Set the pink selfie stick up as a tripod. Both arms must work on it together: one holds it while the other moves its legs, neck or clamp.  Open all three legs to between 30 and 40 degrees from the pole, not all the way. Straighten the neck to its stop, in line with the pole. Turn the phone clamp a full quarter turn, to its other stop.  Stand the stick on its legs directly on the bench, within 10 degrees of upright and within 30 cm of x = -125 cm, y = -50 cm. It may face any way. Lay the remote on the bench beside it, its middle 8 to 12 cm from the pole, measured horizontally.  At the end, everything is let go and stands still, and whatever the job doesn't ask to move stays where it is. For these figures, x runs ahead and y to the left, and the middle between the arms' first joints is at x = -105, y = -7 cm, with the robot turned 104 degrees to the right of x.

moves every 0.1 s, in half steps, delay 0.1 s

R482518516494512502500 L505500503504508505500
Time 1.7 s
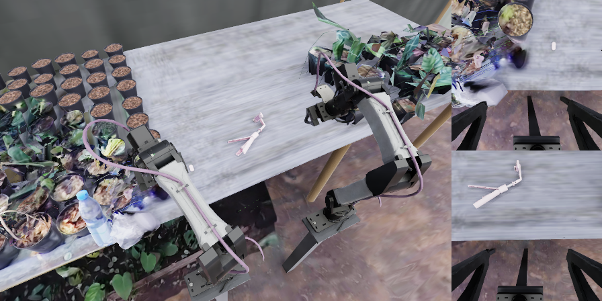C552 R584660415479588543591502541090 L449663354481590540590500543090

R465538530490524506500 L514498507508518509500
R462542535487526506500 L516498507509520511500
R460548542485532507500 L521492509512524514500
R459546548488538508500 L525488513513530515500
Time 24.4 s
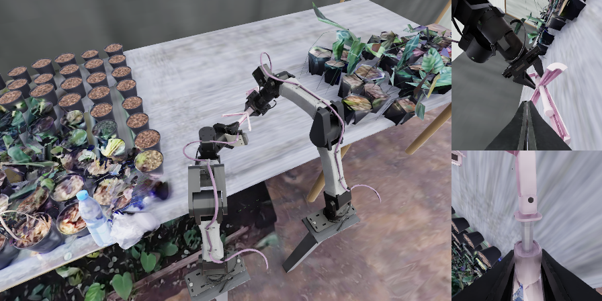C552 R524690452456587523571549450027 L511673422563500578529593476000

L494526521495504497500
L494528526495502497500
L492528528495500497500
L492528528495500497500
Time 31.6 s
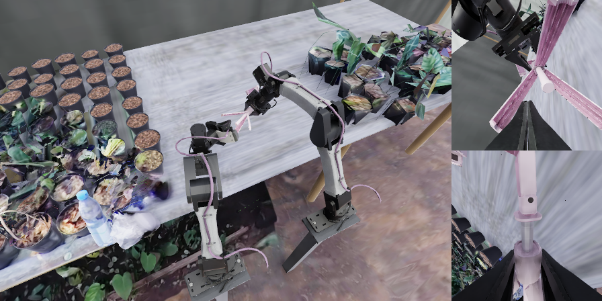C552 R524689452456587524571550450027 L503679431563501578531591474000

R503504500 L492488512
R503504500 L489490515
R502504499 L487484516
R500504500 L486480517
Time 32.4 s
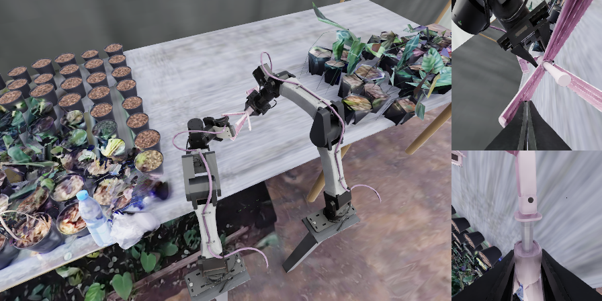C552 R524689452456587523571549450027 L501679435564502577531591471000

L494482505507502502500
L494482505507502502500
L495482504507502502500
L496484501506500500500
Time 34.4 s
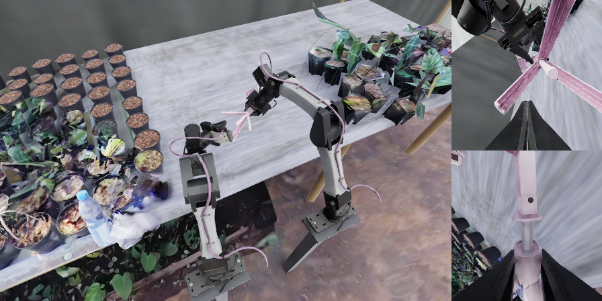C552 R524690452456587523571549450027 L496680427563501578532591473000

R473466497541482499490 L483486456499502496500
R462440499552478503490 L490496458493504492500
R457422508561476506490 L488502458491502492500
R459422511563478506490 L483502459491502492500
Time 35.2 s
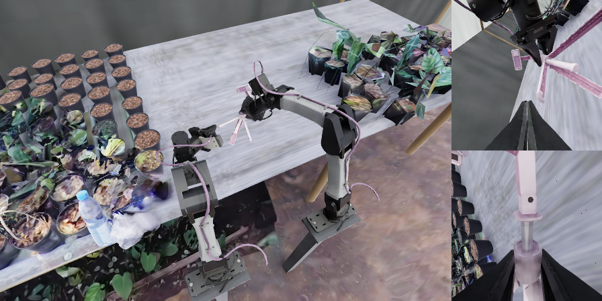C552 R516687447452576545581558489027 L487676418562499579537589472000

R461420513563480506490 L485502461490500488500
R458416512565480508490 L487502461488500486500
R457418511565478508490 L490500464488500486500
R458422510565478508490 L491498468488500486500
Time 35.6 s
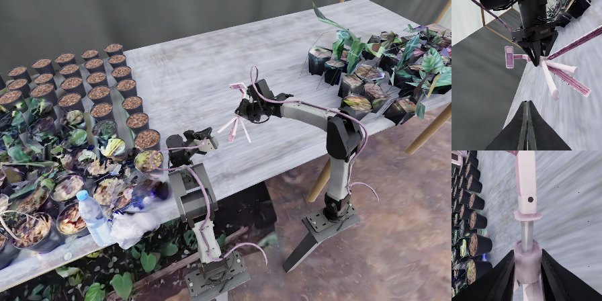C552 R512683446447565555582556513027 L483675414560499580542585470000

R460428508566480509490 L492498472488500486500
R460430508564480511490 L495500475487498488500
R458432507566480512490 L497502479485498486500
R457430505566478512490 L500502482485498486500
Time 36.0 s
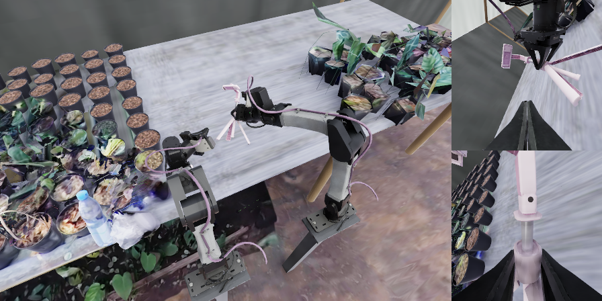C552 R507684445441553561580550535027 L481672412559498581547583468000

R457434502567478514490 L500506487484498485500
R456436501567478514490 L501510492483498483500
R455444499567478514490 L502510493481496484500
R453454498567476514490 L502506496483496483500
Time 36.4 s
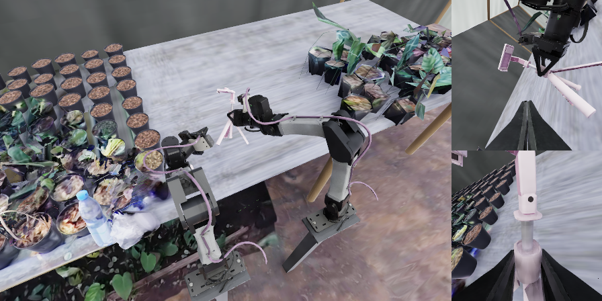C552 R503683444434537565575538555027 L481671412558497581552578465000

R453470498566476512490 L503504497484496485500
R452486494562474510490 L500502500484494485500
R454488492557476509490 L501500502484494485500
R457478487553476510490 L503496503487494488500
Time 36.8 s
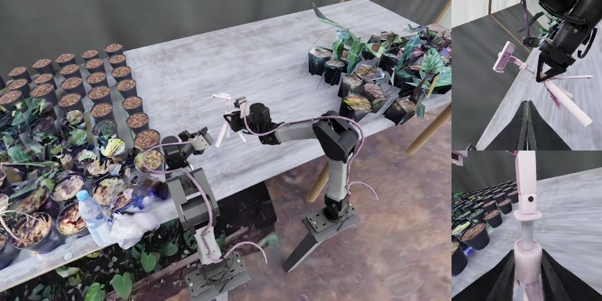C552 R499686444427522564568522570027 L480671412557498582557573462000

R463468487547478512490 L504494502488494489500
R471464488537484513490 L503496503491496492500
R474470488532486512490 L504494502492496494500
R477480488530486511490 L504494502495496494500
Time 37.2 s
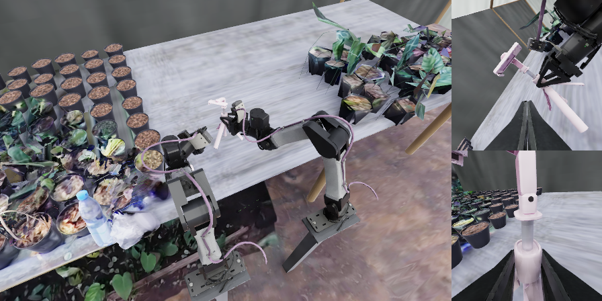C552 R496685443422510561562510578027 L479670412555499583561569461000

R475490487529486509490 L504496502493496492500
R474498485529484506490 L507494502493496492500
R478494487525486508490 L507494502495498494500
R484486487519490507490 L508494501
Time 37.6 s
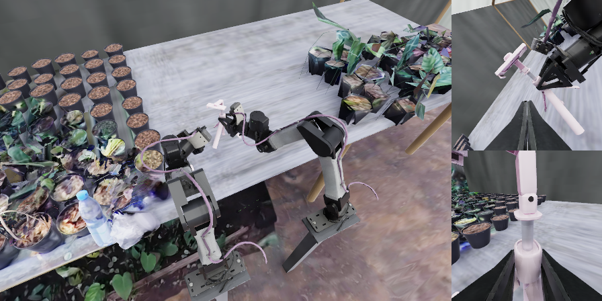C552 R493687443419505558558502581027 L479670413554499584563566460000

R488480489513492510490 L510494499
R491480492511494509490 L510496499
R491484492508494509490 L510496499
R492486494507496508490 L509496498
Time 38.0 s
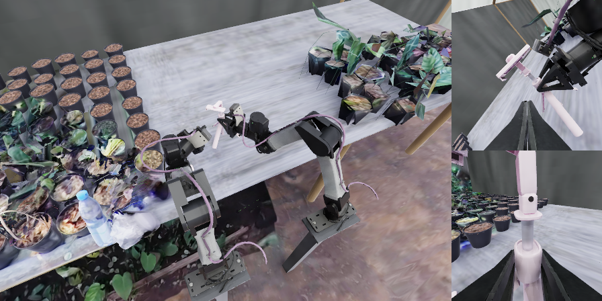C552 R493686442418501557557499582027 L479670413554499584564566460000

R492490494505496506490 L506498498
R493494495504498505490
R495496497 L500504500
L500506500
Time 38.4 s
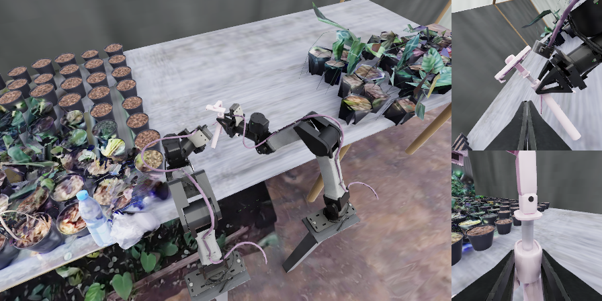C552 R492685441417498555555499583027 L480669413554499584564565460000

L500504500
L500504500
L500504500
L502504499
L502504499
L500504500
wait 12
L512498516
L523492533
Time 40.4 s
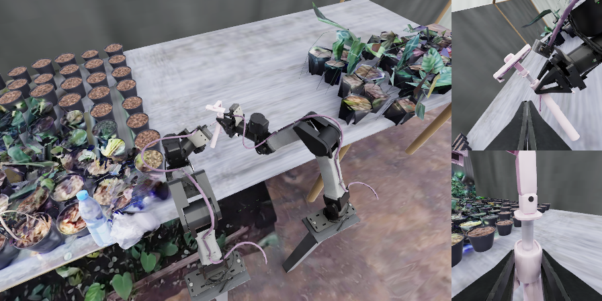C552 R491684441417497555555498583027 L480669413554499584564565460000

L532486546501500502500
L528480557
L521478558503494503500
L520480560501492502500
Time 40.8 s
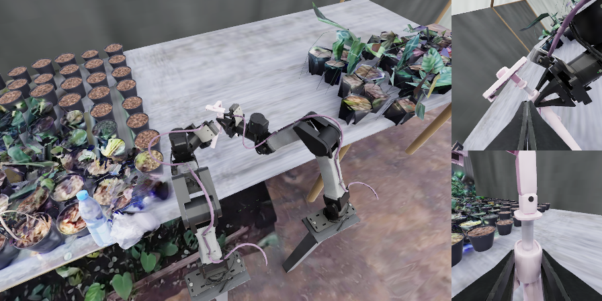C552 R491685441417498555555498583027 L487666419556498583562566459000

L511476546498492501500
L503468534498494501500
L496458530498494501500
L495452531
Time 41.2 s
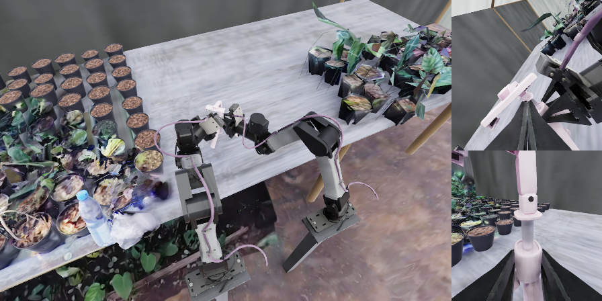C552 R491685441417498555555499583027 L490663425555499583562567460000

L503448537
R502504499 L505444543
R502504499 L507450552
R502504499 L507456554
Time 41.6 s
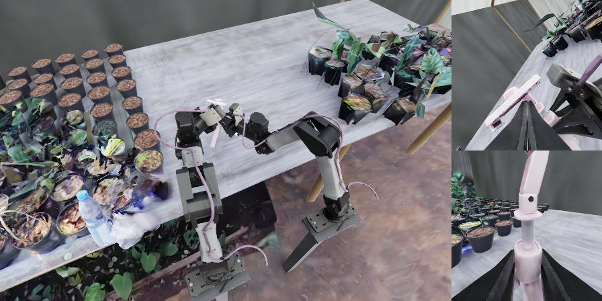C552 R491684442417497556556499583027 L492656430555499583562566459000

R502504499 L508466559
R502504499 L511474562
R502504499 L509482556503494500500
R502504499 L506490550503494500500
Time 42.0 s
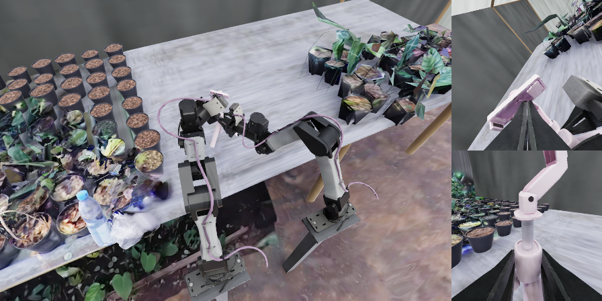C552 R491684442417497556556499583027 L495653438556499583562566459000

R500504497 L503494540503494500500
R499504496 L500494537500494500500
R499504496 L497494527
R498502494 L494492521500494500500
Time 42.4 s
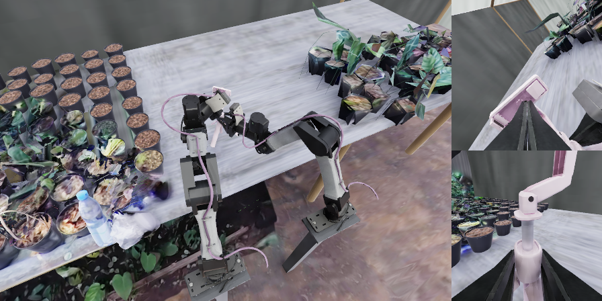C552 R492685443418498557557499582027 L496654442556500583562566458000

R495502491 L483484499503494500500
R494500490 L474474482503494500500
R495500491 L462448483503494500500
R495498491 L455422481503494500500
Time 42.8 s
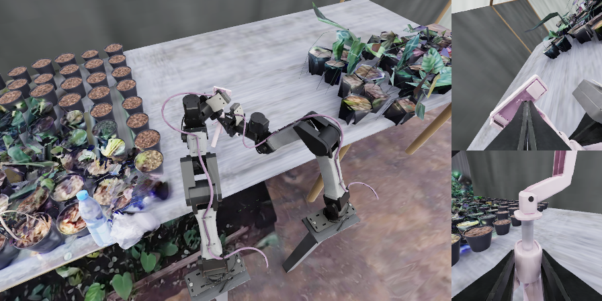C552 R492685442417499556556499583027 L496655442556501583562565457000

R496494495 L449402493506494500500
R500494500 L448388507510494502500
R500496500 L467404520513494502500
R503496503 L488442529507496502500
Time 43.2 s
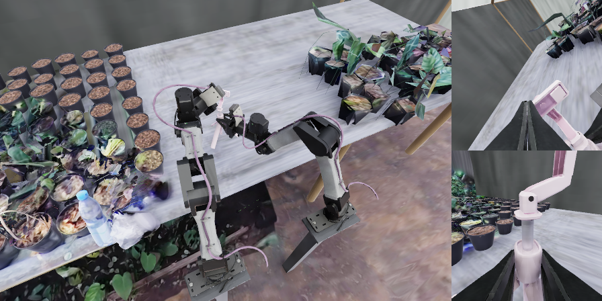C552 R491685440416498554554498584027 L490640442555498584562568461000

R506496510 L497496534
R509496513498506501490 L496536532489498496500
R509496513498506501490 L498542525490498498500
R508496512 L499530514494498500500
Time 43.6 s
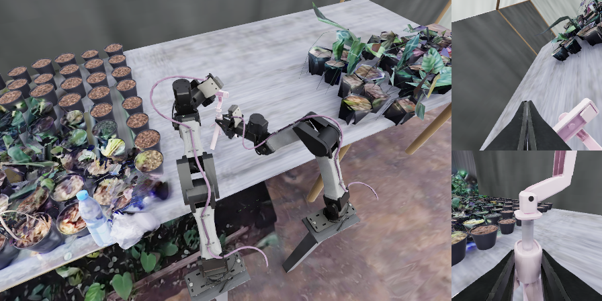C552 R490685440415498553553498585027 L489641446555498584563568461000

R507496508 L499522508
R505498506 L498524510
R505496506 L499528511
R505496506 L499526511
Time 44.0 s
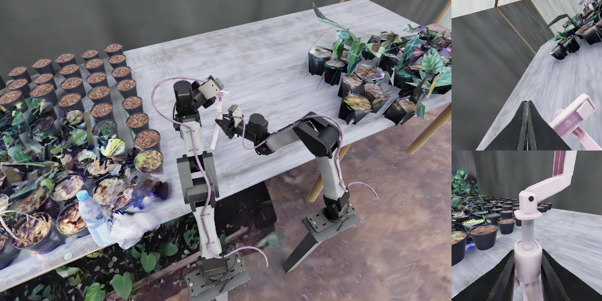C552 R491685440416498554554498584027 L490642446555498584563567460000

R504496505 L498522510
R503496503 L497518508
L497516508
L497514508
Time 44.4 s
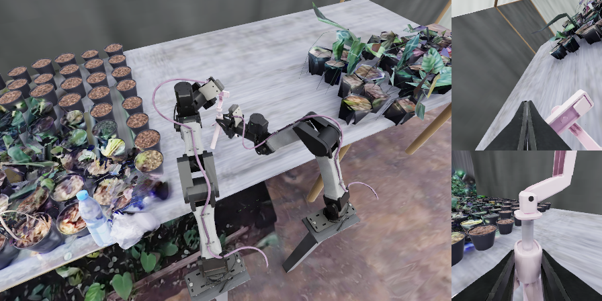C552 R491685441416498555555498584027 L490644447555498584563567461000

L498514507
L498510504
L500504503
hold
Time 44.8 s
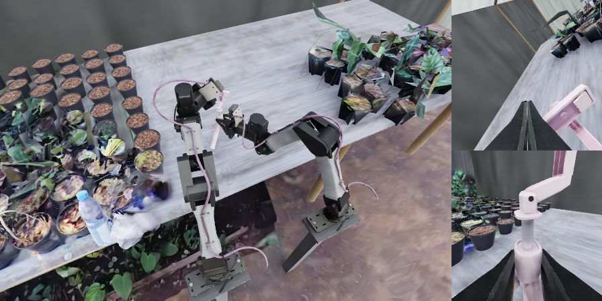C552 R491685441416498555555498584027 L489646448554499584563567461000

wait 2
L494512500500500497500
L487526500499502496500
L484538503
R500496500 L483540504496502495500
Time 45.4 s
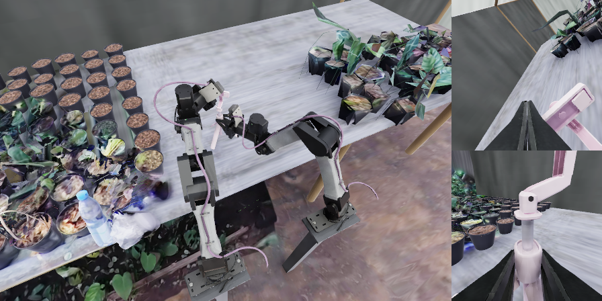C552 R491686441416500555555499584027 L489647448554497584563568462000

R499490498 L487546503493502495500
R499484498504498505490 L490552501490502495500
R497484497505498506490 L496556498490502495500
R497484497504498505490 L500558497490502495500
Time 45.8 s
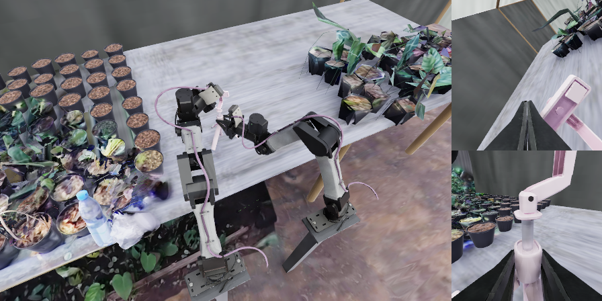C552 R491687441416501555555499584027 L489651448553496584563569464000

R499484498504498505490 L509556495490502495500
R499486498504498505490 L513552494490502495500
R499486498 L522544492490502495500
R499488498 L535538488489504494500
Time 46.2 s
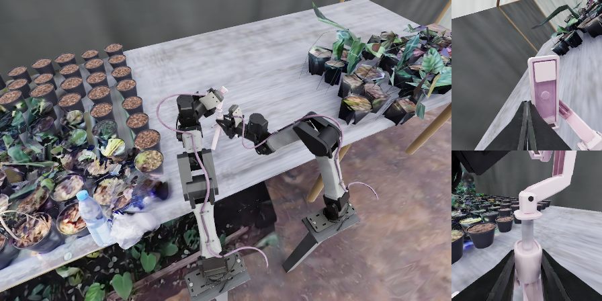C552 R491687441416501555555499584027 L488655448552495585563569466000

R499488498 L535536488486506493500
R499488498 L535532488485508495500
R497492497 L533520490486510496500
R496502495 L528510489489510496500
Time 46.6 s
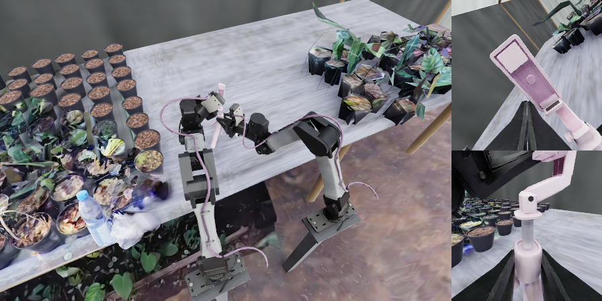C552 R492684442417496555555499583027 L490659448550496586565568465000

R495510497 L509506492490510498500
R496512498 L498506494492510497500
R497512500 L489504496493508498500
R497512500 L489500496495508497500
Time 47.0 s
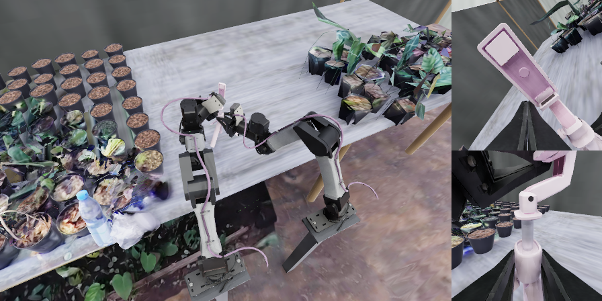C552 R492684441416496555555499584027 L490660448551498586565567463000

R498512501 L485496497496506498500
R500510503 L482494497499506498500
R500510503 L479492497499506498500
R501508502 L476490497
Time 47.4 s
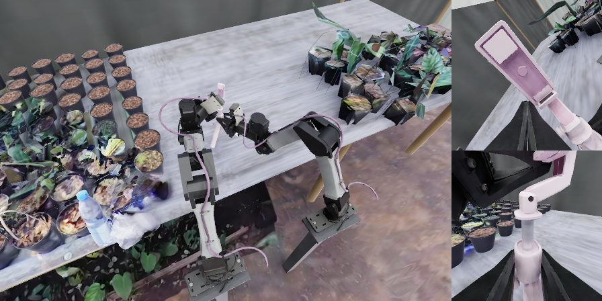C552 R491684441416497554554498584027 L489661447553499585564566461000

R501508502 L473486497
R503504503 L473484499
R503502503 L474484501
L479484503
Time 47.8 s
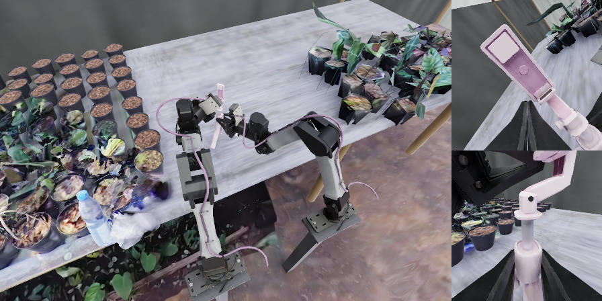C552 R491685441416498554554499584027 L488661446554500584563566459000

L481486503
L481486503
L483488502
L489492502
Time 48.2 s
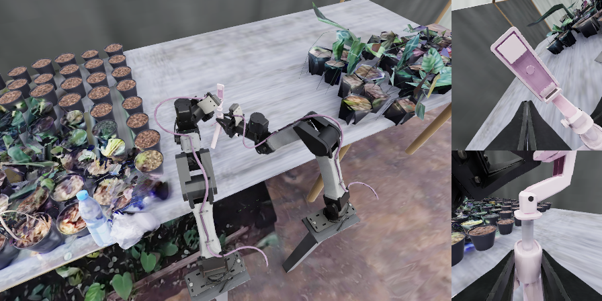C552 R491685441416498554554499584027 L486660447554499584564566460000

L496498501
hold
hold
hold
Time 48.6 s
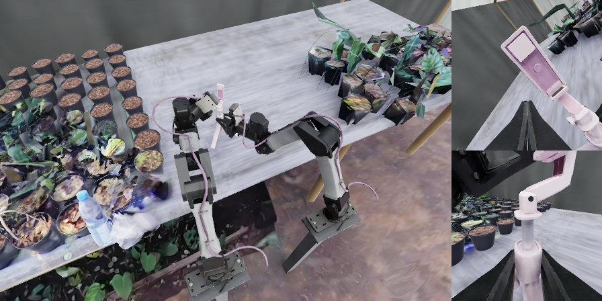C552 R491685441416498554554499584027 L485659447554499584564565460000

L487502485
L473502468
L463514445493492498500
L462518422490486495500
L477494427496488498500
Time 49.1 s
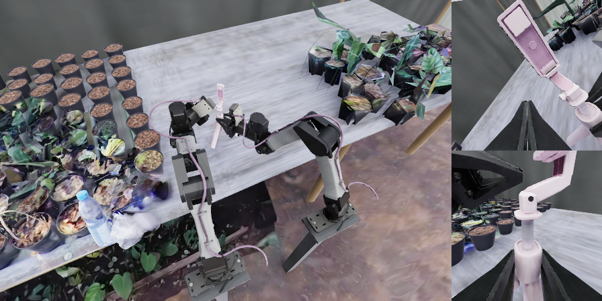C552 R491685441416498554554499584027 L480668441552505585567560456000

R500514500 L486480444496480495500
R500528500 L485488458492470494500
R500542500 L480518459481462490540
R500560500 L476534463477456488540
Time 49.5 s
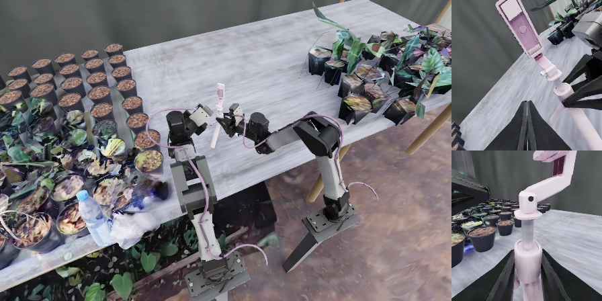C552 R491683441416495554554498584027 L477670434543509590573554459015

R500580500 L473538465473454487527
R500592500495502494490 L478540466473454487500
R502592499496502493490 L480540464473454487500
R502588499496500493490 L479540463473454487500
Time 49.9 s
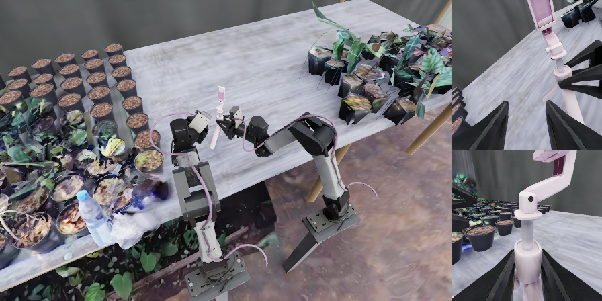C552 R491690442416495555555498584027 L473679429524522595585543469041

R502578496498500494490 L476544460470454486500
R502570496498500494490 L473544460470454486500
R503562495498500494490 L473546457470452486500
R503558495496500495490 L475550456470452486500
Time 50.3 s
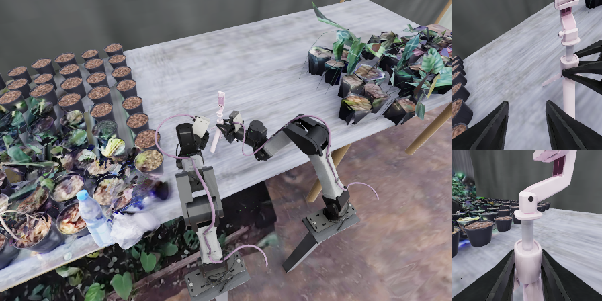C552 R491695442417495555555498583027 L470687425506537593593532481041

R503556495495500494490 L475552453470454486500
R502558496495500494490 L477552451468454488500
R502556496493500492490 L475550450468454488500
R502554496493500492490 L477548449468454488500
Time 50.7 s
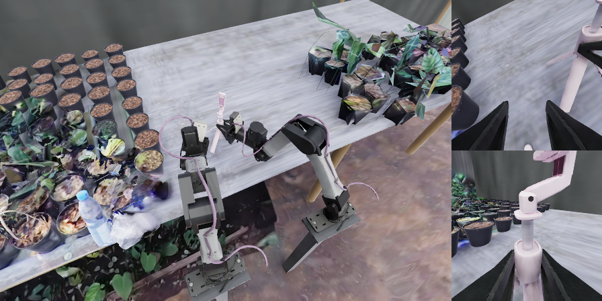C552 R491695442417494555555498583027 L467698420491553585598522496041

R502552496493500492490 L475546450470454486500
R502552496495498491490 L474546451470452486500
R500552494493498492490 L476540457472456489500
R500548494493498492490 L480536467474460491500
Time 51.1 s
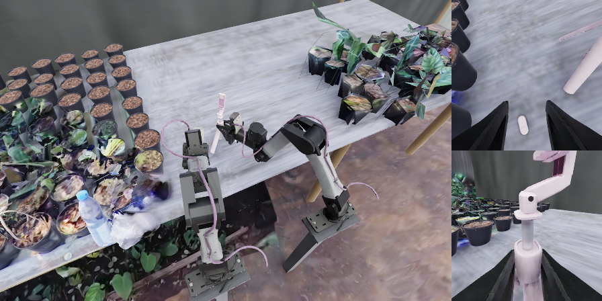C552 R491698442417495555555498583027 L464706413479567571598515514041

R502530496498498494490 L482536470478466493500
R500510497 L489528475483476496500
L492524475485480497500
L494516481489484499500
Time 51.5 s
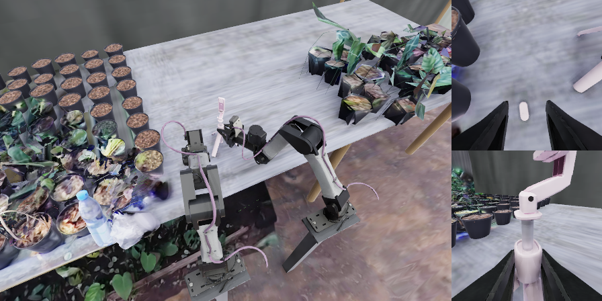C552 R492702442417498555555498583027 L461711410474575561596512526041

L494514487490486501500
L495514485490486501500
L495512488490488501500
L495512488490488501500
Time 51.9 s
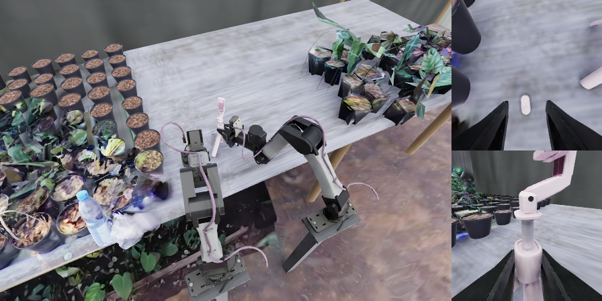C552 R492702441416498555555498583027 L460714408472579555594511532041

L495510488490488501500
L497506490494492502500
L499500493495494504500
L500498494498496504500
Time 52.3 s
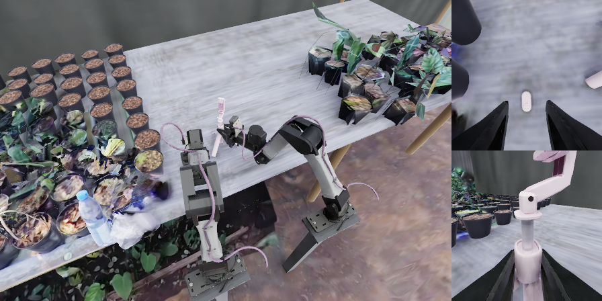C552 R492702441416497555555497584027 L460716407471581551593510536041

L499496496
L500496497
L500496497
L500496497
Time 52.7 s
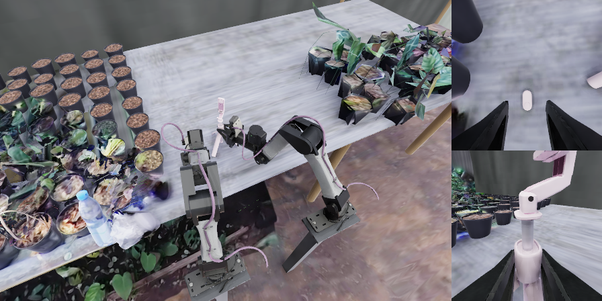C552 R492702441416497555555497584027 L460716407470581551592512536041

L499496498
L499496498
hold
hold
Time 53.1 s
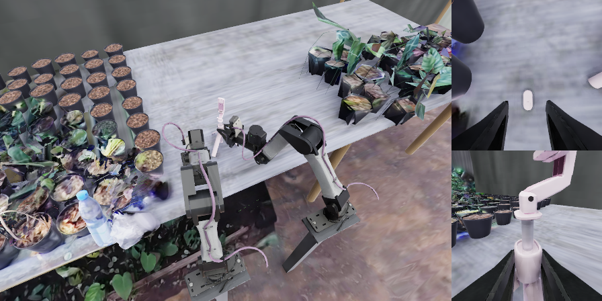C552 R492702441416497555555497584027 L460716407469581550592513537041

hold
hold
R499502498497500500539 L496516498498502507500
R499502498497500500539 L493536498495500512500
R500502500497500500532 L489556496493500519500
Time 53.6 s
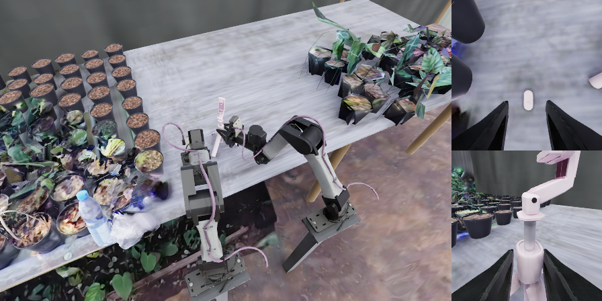C552 R492701441416497555555497584064 L459716407467580551592514537041

L488574495490500522500
R521502487 L489578494490500516500
R540500473 L489566496495500512500
R561494463 L490546501499502508500
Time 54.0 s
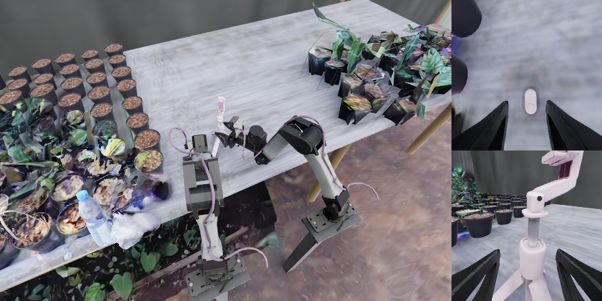C552 R494706439416501554554498584065 L459726406461580546590523536041

R565464462504498505500 L494538502
R575434486508492506500 L497532503
R584428502508484503500 L497530500
R581438512507480499500 L499528496
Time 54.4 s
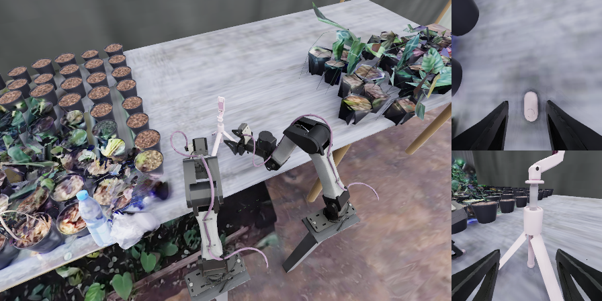C552 R506705435415504552552499585065 L458728407460578548590524536041

R579454509505474493500 L498526494
R572474501500466487500 L499524493
R568486497496464483500 L499526493
R550492491495470485500 L501526492
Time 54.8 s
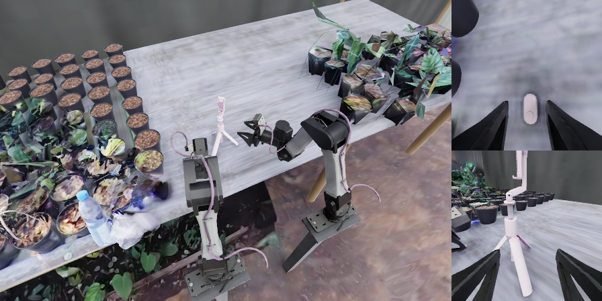C552 R520699440410505544544497590065 L458728407460578549590523537041

R538494486495472485500 L501526492
R532496485495474488500 L501522492
R531492490495476488500 L499512496
R533482498498482491500
